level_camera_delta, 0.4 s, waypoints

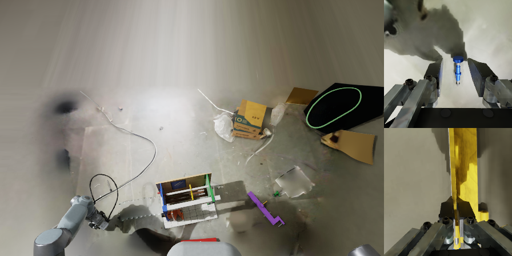R 806 1537 73, 29 93 22, -16 28 -95, 5. L -519 1551 270, 3 99 -10, -56 -6 -82, 34. Camera 1564, -1 87 50, 100 2 0

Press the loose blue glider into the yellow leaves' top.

R500500500500500500495 L501503499499500500466
